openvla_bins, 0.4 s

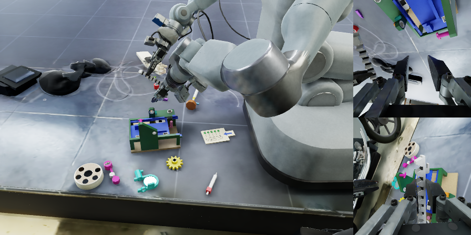R -116 -179 1154, -45 88 -15, -35 -2 93, 14. L -80 -72 1042, -46 34 82, -43 72 -54, 28. Camera 873, 0 -76 -65

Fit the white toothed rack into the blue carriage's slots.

116 145 98 108 127 135 0 128 128 128 128 128 128 71
